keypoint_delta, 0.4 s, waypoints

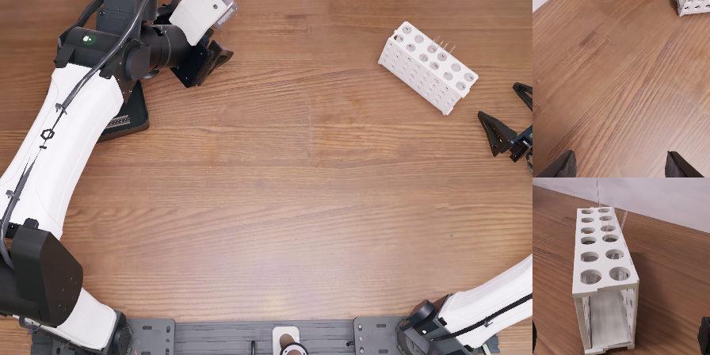R 401 796 348, -60 16 78, 79 -1 61, 84. L -83 672 391, 54 71 45, 64 -1 -76, 46. Camera 906, -1 97 26, 100 1 0

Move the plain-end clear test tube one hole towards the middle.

done
